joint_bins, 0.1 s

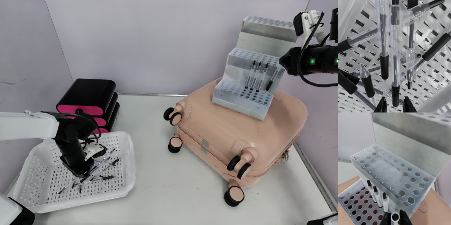R joints 17 74 96 -49 6 2, 357 -311 434, 88 17 -45, 19 -98 0, 9. L joints -24 87 45 -49 1 13, 207 307 54, 0 -2 -100, -59 -80 2, 18. Camera -176 8 685, 76 1 -65, 3 -100 2

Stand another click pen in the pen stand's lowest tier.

128 130 131 125 128 128 0 128 129 127 130 128 128 49
